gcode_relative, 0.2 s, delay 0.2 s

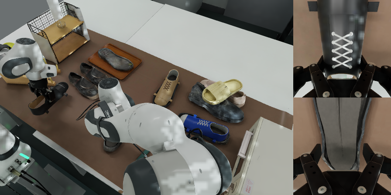R 325 -5 55, -4 1 -100, 2 -100 -1, 75. L 262 403 84, -19 0 -98, 10 -100 -2, 70. Camera -6 -375 965, 51 31 -80, 52 -85 1

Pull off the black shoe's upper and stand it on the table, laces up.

T1 G91 G1 X0.1 Y0.1 Z-2.4 A0.3 B0.0 C-0.2 S74.9
T2 G91 G1 X-1.0 Y5.7 Z-10.4 A-0.2 B0.1 C0.0 S30.6
